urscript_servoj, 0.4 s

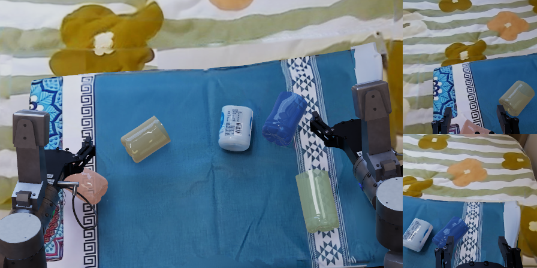R joints -7 13 2 -125 6 62 6, 470 -243 173, 81 9 -58, 12 -99 1, 70. L joints 8 25 7 -125 -37 58 19, 464 224 154, 79 -14 -60, -16 -99 2, 70. Camera 105 20 1121, 34 -3 -94, -8 -100 0
servoj([-0.1220, 0.2286, 0.0380, -2.1851, 0.1042, 1.0735, 0.1092]) # right
rq_move(0) # right
servoj([0.1319, 0.4319, 0.1156, -2.1843, -0.6488, 1.0071, 0.3315]) # left
rq_move(0) # left

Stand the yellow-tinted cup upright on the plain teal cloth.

servoj([-0.0569, 0.4999, 0.2204, -2.1308, -0.8351, 1.1894, 0.4410]) # left
